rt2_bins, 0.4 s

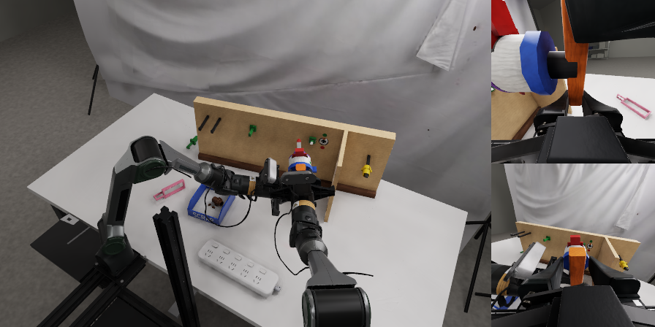R 360 -84 282, 88 46 -13, 48 -87 11, 45. L 382 -79 188, 50 -85 -16, -86 -48 -13, 22. Camera -314 -331 1018, 60 38 -70, 53 -85 0

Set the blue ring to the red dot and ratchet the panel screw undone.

0 128 128 127 128 128 128 140 128 128 128 128 128 128 255
